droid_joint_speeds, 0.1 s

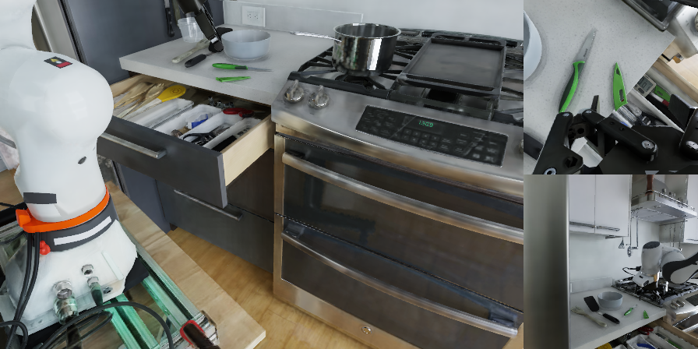R joints 21 2 16 -122 -35 129 -88, 521 273 105, 38 -24 -89, -54 -84 0, 91. Camera -59 -518 363, 55 59 -59, 73 -68 -1

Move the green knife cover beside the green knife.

[0.00, 0.03, 0.00, -0.01, -0.06, 0.11, -0.10, 0.00]
